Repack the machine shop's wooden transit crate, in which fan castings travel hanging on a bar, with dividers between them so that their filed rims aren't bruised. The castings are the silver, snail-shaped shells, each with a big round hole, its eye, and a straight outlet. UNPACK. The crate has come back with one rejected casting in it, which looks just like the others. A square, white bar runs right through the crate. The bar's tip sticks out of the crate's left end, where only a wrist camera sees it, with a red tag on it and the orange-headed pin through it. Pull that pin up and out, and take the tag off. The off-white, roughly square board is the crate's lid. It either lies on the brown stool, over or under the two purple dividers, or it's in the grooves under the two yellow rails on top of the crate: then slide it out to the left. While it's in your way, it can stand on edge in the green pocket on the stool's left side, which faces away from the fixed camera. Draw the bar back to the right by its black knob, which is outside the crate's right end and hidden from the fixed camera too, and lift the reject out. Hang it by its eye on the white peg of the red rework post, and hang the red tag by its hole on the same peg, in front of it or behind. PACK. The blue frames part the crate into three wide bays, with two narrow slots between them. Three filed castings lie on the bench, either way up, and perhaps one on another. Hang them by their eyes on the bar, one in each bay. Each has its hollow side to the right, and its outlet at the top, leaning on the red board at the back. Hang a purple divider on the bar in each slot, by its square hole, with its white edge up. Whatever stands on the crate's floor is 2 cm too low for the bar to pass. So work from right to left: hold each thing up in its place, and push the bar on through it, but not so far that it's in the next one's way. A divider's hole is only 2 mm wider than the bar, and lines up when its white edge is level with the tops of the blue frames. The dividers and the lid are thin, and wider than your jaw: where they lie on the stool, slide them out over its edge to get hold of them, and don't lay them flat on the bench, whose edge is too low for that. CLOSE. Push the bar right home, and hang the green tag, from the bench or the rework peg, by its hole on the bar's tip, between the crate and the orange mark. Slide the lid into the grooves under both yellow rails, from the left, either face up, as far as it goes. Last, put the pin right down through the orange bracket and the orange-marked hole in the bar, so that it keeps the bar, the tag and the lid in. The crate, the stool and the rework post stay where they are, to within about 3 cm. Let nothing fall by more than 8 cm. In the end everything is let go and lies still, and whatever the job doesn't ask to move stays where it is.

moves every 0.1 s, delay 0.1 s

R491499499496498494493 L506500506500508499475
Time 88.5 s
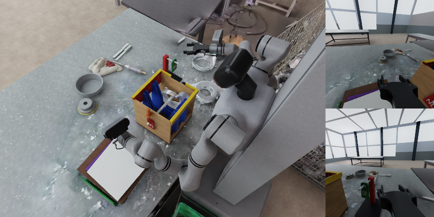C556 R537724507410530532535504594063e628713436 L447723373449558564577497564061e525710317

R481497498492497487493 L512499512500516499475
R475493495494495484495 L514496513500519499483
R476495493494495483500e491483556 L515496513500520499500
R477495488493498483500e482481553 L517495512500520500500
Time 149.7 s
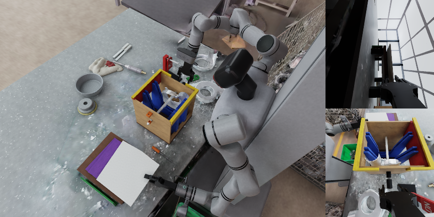C556 R533731451485597479420500560055e592667485 L485752326405500532500400500012e580705313

L500499500500500500481
hold
hold
hold
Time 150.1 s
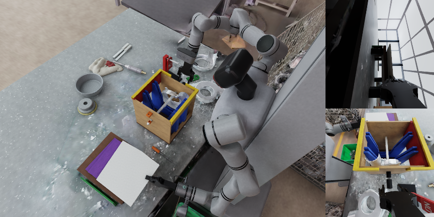C556 R533731451485597479420500560055e592667485 L485752326405500532500400500005e582703312

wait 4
L499485499
L499470499501500499496
L495470487507501496496
L491480476513502492496e504480466
L487485473515503492496e494482459
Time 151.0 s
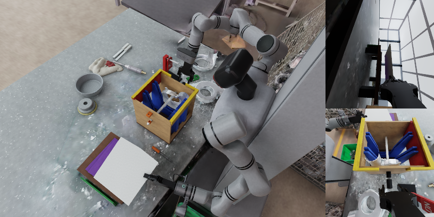C556 R533731451485597479420500560055e592667485 L482742322406502534494401488005e586698308

L487486476515504492496
L485486479515504491496
L485485482515504491496
L485486483514503491496
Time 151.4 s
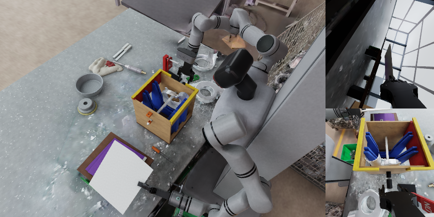C556 R533731451485597479420500560055e592667485 L477736314408506539480408466005e583691294

L485487485514503491496
L484486486514503490496
L483485487514502490496
L483484488514502490496
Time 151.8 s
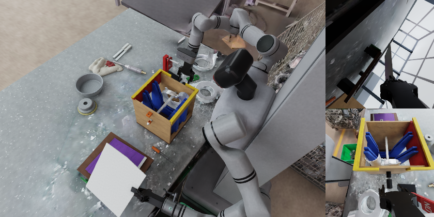C556 R533731451485597479420500560055e592667485 L470731307411511544464424446005e576683283

L483485488514502489496
L482484488514501489496
L482483489513500489496
L483483491513500488496
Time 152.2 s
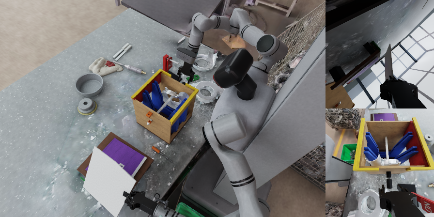C556 R533731451485597479420500560055e592667485 L464726303413516547453442433005e570675276

L482483491513500488496
L482483493513500488496
L483482494513500488496
L484482497513499489496e484480492
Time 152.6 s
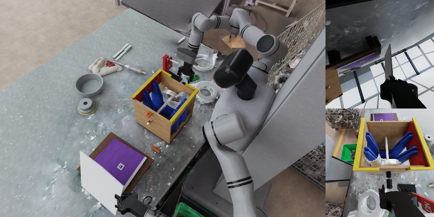C556 R533731451485597479420500560055e592667485 L458720300416522550445467423005e563666271

L484482498513499489496e484481494
L485483501513499488496
L484483501513499488496
L490492502508499493496
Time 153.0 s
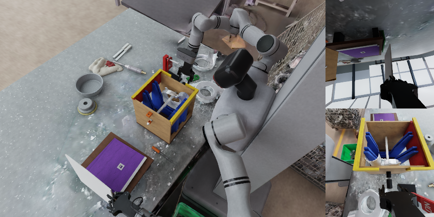C556 R533731451485597479420500560055e592667485 L452714300419526553444494418005e557659268

L495500502503500498496
L498506502
L497504502502500499496
L497504502503500498496
